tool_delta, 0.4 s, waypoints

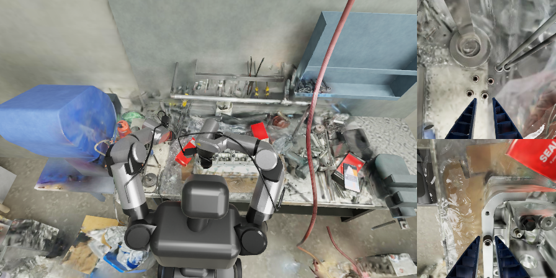R 2 1055 514, 0 100 0, 1 0 100, 20. L -238 1148 723, 1 91 42, 100 0 -1, 20. Camera 1207, 0 85 53, 100 -1 0

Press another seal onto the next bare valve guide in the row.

R501501497500501501480 L500499500500500500501
